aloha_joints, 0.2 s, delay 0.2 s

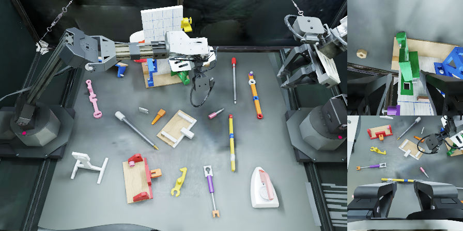R joints 2 -51 32 -1 72 3, -4 -256 315, 0 60 -80, 100 0 -1, 26. L joints 13 43 -36 31 88 77, 234 -20 118, 49 19 -85, -38 93 -1, 43. Camera -428 0 810, 54 2 -84, 2 -100 -1
[0.234, 0.759, -0.623, 0.542, 1.532, 1.349, 0.71, 0.027, -0.897, 0.551, -0.024, 1.264, 0.046, 0.42]

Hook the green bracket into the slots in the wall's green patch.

[0.246, 0.856, -0.769, 0.485, 1.645, 1.284, 0.72, 0.027, -0.897, 0.551, -0.024, 1.264, 0.046, 0.42]
